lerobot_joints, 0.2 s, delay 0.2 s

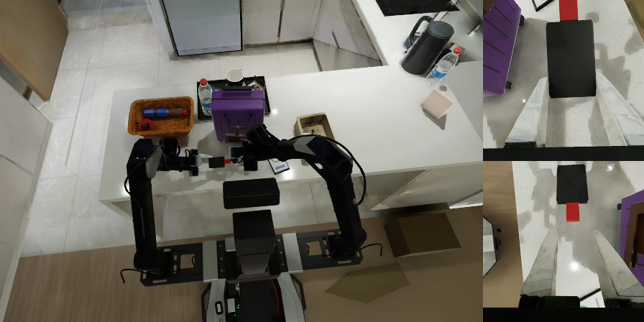R joints 40 122 -71 -2 14 -49, 348 19 132, 30 61 -73, 94 -6 33, 34. L joints -8 135 -57 -19 -60 82, 377 133 65, 11 -90 -42, -94 5 -34, 45. Camera -141 27 1065, 46 -3 -89, -10 -100 -2
{"right_j1.pos": 40.0, "right_j2.pos": 121.6, "right_j3.pos": -70.9, "right_j4.pos": -2.1, "right_j5.pos": 14.4, "right_j6.pos": -49.2, "right_grip.pos": 34, "left_j1.pos": -8.4, "left_j2.pos": 135.0, "left_j3.pos": -56.5, "left_j4.pos": -18.8, "left_j5.pos": -60.5, "left_j6.pos": 81.6, "left_grip.pos": 46}

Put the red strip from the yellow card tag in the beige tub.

{"right_j1.pos": 40.6, "right_j2.pos": 123.8, "right_j3.pos": -72.4, "right_j4.pos": -2.5, "right_j5.pos": 14.3, "right_j6.pos": -49.2, "right_grip.pos": 35, "left_j1.pos": -8.3, "left_j2.pos": 135.0, "left_j3.pos": -56.5, "left_j4.pos": -18.7, "left_j5.pos": -60.5, "left_j6.pos": 81.6, "left_grip.pos": 0}
